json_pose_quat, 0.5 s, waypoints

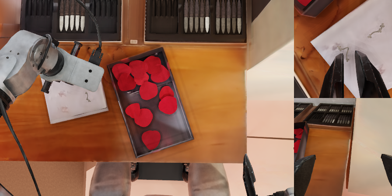R 119 -199 121, 94 15 -31, 15 -99 -2, 82. L 270 173 28, -9 -22 -97, -94 33 1, 11. Camera 160 8 709, 10 3 -99, 2 -100 -2
{"right": {"position": [0.119, -0.199, 0.121], "rotation": [0.054, -0.806, -0.053, -0.587], "gripper": 0.082}, "left": {"position": [0.270, 0.173, 0.028], "rotation": [0.101, 0.573, -0.810, 0.066], "gripper": 0.011}}

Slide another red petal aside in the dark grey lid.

{"left": {"position": [0.272, 0.163, 0.056], "rotation": [0.099, 0.570, -0.813, 0.063], "gripper": 0.010}}
